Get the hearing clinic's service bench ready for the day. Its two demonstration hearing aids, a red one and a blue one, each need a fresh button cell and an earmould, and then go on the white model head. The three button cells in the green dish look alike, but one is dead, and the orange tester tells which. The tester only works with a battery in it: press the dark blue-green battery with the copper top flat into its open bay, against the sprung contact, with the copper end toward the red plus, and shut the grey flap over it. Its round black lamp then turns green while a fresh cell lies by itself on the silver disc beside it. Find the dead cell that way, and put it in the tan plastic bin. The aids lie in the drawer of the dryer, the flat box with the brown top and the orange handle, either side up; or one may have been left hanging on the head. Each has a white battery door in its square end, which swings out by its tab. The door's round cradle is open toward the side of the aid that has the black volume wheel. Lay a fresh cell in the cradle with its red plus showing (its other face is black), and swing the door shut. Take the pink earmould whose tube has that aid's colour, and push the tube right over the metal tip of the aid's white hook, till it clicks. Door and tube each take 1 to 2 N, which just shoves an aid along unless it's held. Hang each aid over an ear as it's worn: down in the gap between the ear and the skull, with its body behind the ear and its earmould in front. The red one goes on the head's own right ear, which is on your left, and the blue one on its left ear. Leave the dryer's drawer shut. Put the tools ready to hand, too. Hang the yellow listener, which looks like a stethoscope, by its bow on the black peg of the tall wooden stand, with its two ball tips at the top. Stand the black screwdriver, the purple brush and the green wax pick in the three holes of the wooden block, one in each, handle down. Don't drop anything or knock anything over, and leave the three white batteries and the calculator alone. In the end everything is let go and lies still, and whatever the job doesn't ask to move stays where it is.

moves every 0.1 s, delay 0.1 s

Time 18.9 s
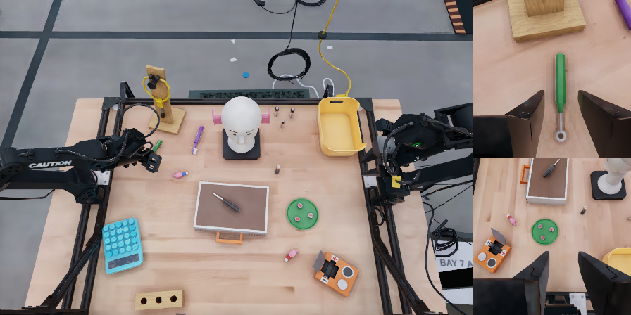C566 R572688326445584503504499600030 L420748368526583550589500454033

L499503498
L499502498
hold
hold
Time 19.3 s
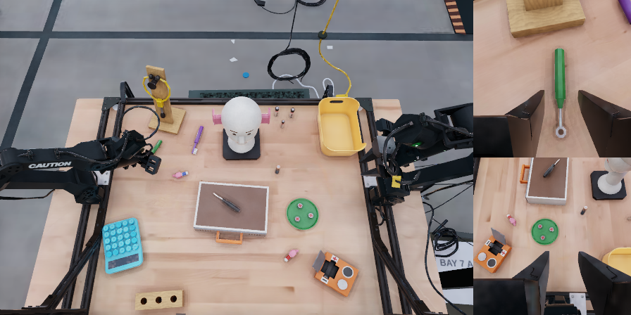C566 R572688326445584503504499600030 L420748367526583550589499454033

hold
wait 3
L503506505
L505511508
L505511509
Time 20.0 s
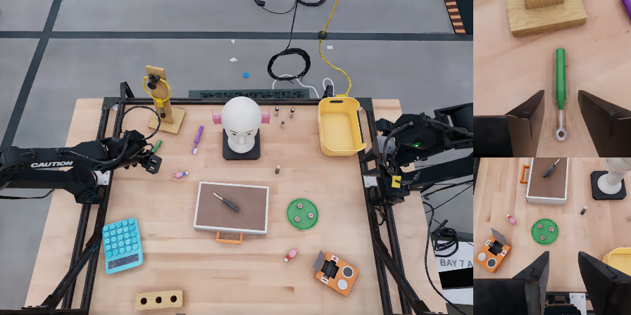C566 R572688326445584503504499600030 L421750369526583550589499455033

L504509507
L503508505
L502507504
L502506504
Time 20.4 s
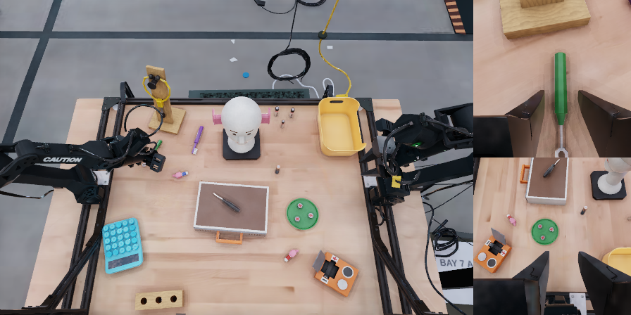C566 R572688326445584503504499600030 L422754371526583550589499455033

L501505503
L501504502
L501504502
L501505503
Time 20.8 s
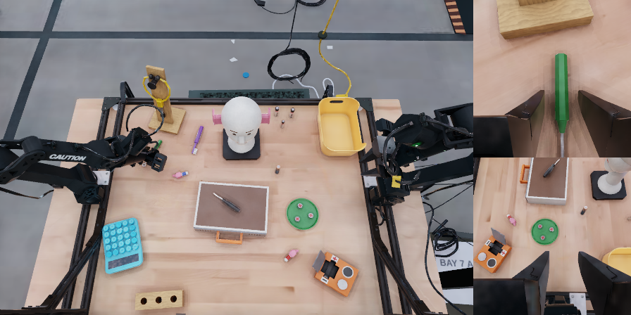C566 R572688326445584503504499600030 L423755372526583550589499455033

L502503502
L501502501500500500467
L500501500500500500467
L500500500500500500479
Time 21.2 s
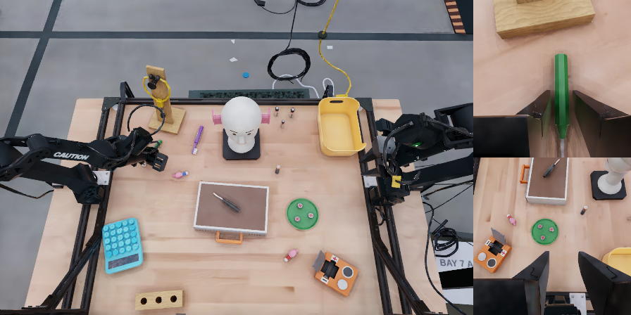C566 R572688326445584503504499600030 L423756373526583550589499454012

L500500500500500500488
L500500500500500500488
L500500500500500501488
hold
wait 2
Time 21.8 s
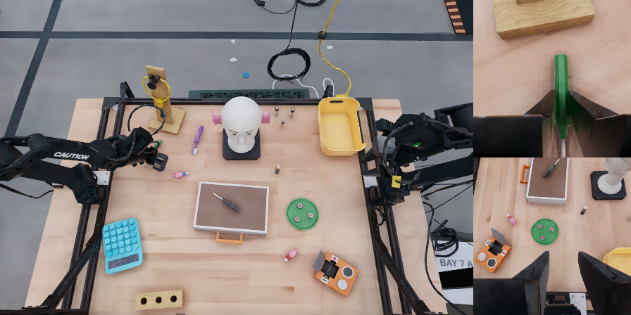C566 R572688326445584503504499600030 L423756373526583550589500454012

hold
L500486497
L500471493499501500490
L500472481493505500490
L502479471489508499490
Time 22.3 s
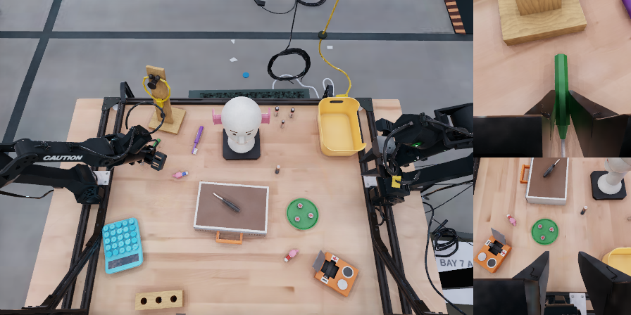C566 R572688326445584503504499600030 L423748370526584547588499453012

L503488475490507498490
L502490475490506499490
L502489470489507500490
L503489470489507500490
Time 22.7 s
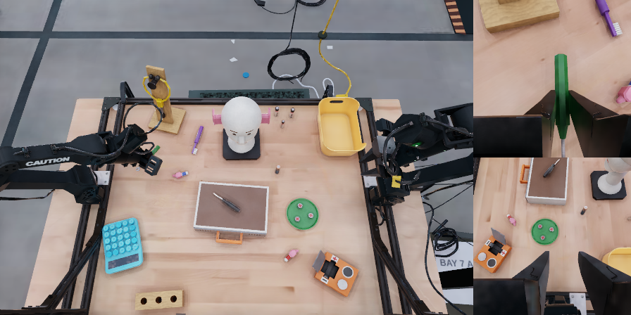C566 R572688326445584503504499600030 L424744358531590530583490445012

L502491469488507501490
L504490467487507501490
L503491471489506502490
L502492471490506502490
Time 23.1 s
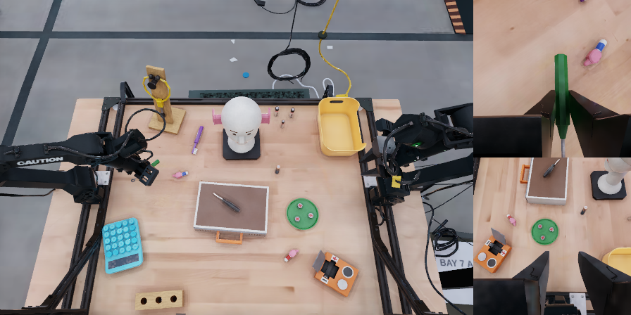C566 R572688326445584503504499600030 L425740346532594511578481440013

L502491467488506503490
L502492468489506503490
L502492468488506504490
L502493466488506505490
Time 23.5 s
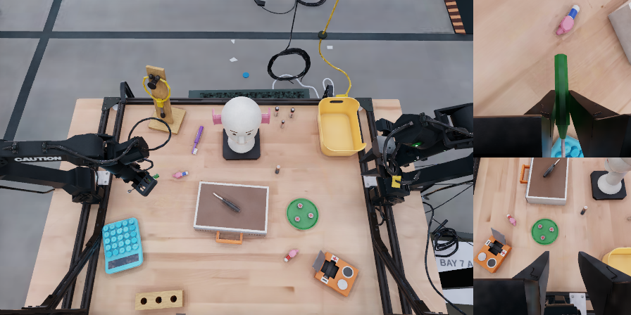C566 R572688326445584503504499600030 L426737334528596496574476437013

L502493470489505505490
L502494470490505506490
L502494467489505507490
L501495468489505506490
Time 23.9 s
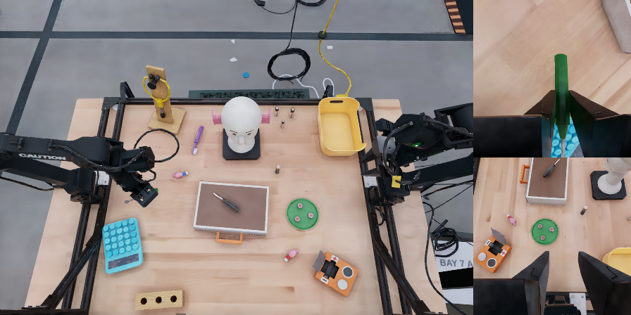C566 R572688326445584503504499600030 L427735323520596481571472435013

L501495467489504507490
L502495464489505508490
L501496468490504508490
L501496469491504508490
